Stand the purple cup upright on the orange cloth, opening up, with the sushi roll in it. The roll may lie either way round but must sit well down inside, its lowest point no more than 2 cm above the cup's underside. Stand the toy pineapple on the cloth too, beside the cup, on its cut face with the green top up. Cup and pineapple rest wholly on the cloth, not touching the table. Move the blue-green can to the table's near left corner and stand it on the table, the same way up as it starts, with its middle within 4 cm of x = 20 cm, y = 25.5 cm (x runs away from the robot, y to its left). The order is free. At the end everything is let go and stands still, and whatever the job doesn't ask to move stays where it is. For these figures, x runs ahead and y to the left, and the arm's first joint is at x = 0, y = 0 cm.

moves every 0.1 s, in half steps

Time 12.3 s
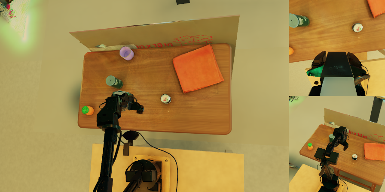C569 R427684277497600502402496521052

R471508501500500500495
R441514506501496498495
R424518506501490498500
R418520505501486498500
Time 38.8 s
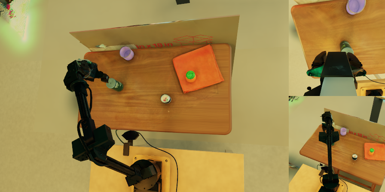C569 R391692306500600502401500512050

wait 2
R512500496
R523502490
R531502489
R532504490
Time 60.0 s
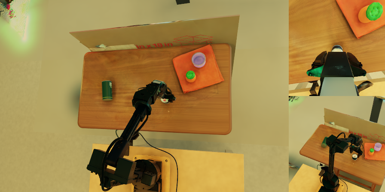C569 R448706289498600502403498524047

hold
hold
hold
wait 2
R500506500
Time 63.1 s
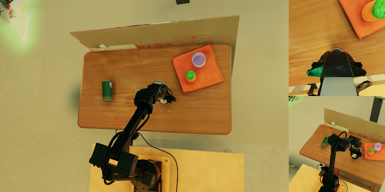C569 R448710289499600500403499523031

R531428534
R542438541
R549448544
R554460548
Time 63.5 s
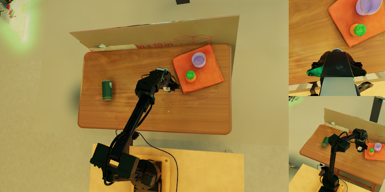C569 R455698298500600504403499523031

R555470546
R558474548
R558478548
R558482548
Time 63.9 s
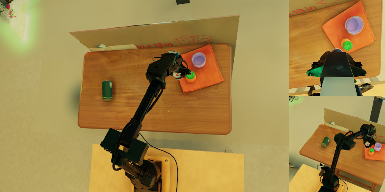C569 R463694307500600504403499523031

R559484546
R539490527
R534496523
R533494524
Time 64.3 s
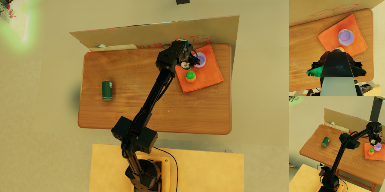C569 R472693316500600503403499523031

R536494528
R527496513
R520500508
R519504508
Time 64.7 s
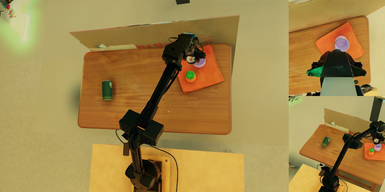C569 R476694320500600504403499523031

R519506508
R516504504
R516502502
R516500504
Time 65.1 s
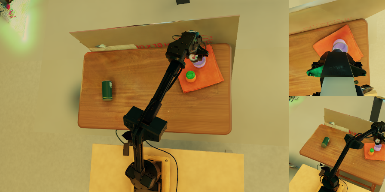C569 R477696322500600504403499523031

R514500503
R513500501
R509496499
R508492497
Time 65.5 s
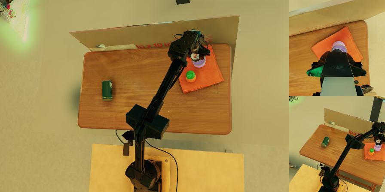C569 R478697323500600503403499523031

R506490496
R506488496
R506490496
R506490496
